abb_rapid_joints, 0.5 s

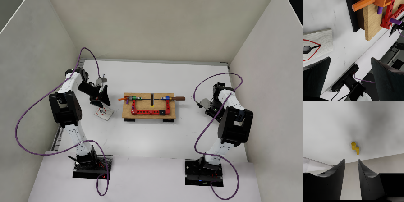R joints -10 107 73 -63 12 -66, 276 -420 58, -15 -18 -97, 84 -54 -3, 27. L joints 12 118 95 -83 41 30, 319 274 112, -8 -69 -72, -16 -70 69, 85. Camera -108 -23 984, 47 2 -88, 5 -100 0
T_ROB_R: MoveAbsJ [-9.6,107.4,73.3,-63.3,12.2,-66.3], vmax, fine, tool0;
T_ROB_R: g_MoveTo 26.7;
T_ROB_L: MoveAbsJ [11.8,117.8,94.7,-82.8,41.0,30.2], vmax, fine, tool0;
T_ROB_L: g_MoveTo 84.6;

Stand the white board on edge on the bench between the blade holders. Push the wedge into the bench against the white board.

T_ROB_R: MoveAbsJ [-10.1,107.5,72.3,-61.6,15.9,-65.8], vmax, fine, tool0;
T_ROB_R: g_MoveTo 26.4;
T_ROB_L: MoveAbsJ [14.5,116.7,93.9,-78.7,26.1,-8.7], vmax, fine, tool0;
T_ROB_L: g_MoveTo 85.0;
